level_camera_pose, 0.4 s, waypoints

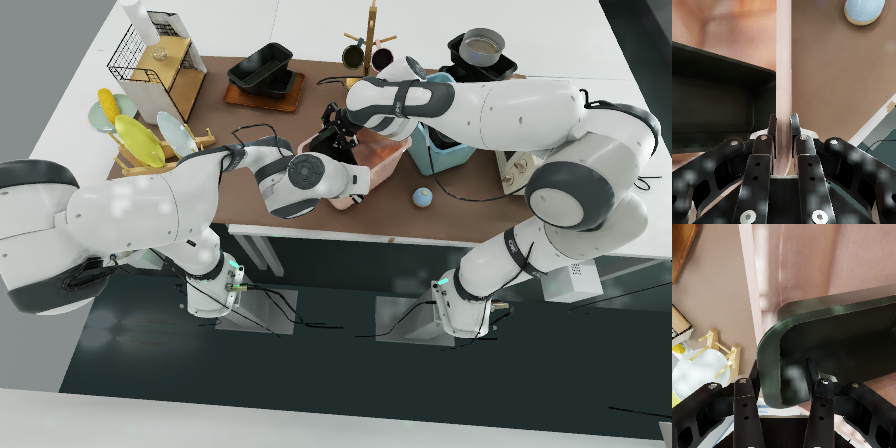R -24 760 638, -61 79 10, 55 51 -66, 44. L 54 784 479, 31 85 42, 64 14 -76, 14. Camera 951, 1 91 42, 100 -1 0
R494690409439579510555551434044 L514696370531585542564514424014

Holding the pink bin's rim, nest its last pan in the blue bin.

R490691412438578511555553435004 L514697370531586541564514424000
